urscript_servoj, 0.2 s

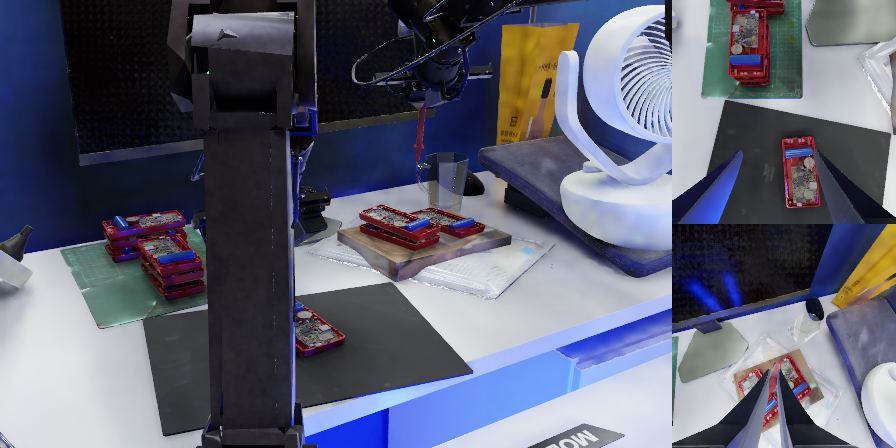R joints 22 109 103 -43 33 31, 500 -210 234, 69 -32 -65, -39 -92 4, 9. L joints -30 102 75 -35 -16 -26, 396 124 102, 51 1 -86, -1 -100 -1, 80. Camera -327 438 427, 81 -48 -35, -51 -86 -1
servoj([0.3777, 1.9072, 1.8022, -0.7486, 0.5702, 0.5359]) # right
rq_move(229) # right
servoj([-0.5280, 1.7837, 1.3177, -0.6132, -0.2707, -0.4474]) # left
rq_move(24) # left

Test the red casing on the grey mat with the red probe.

servoj([0.2608, 1.9738, 1.8927, -0.6882, 0.6067, 0.5015]) # right
rq_move(255) # right
servoj([-0.6587, 1.6920, 1.1641, -0.5825, -0.3524, -0.5974]) # left
rq_move(10) # left
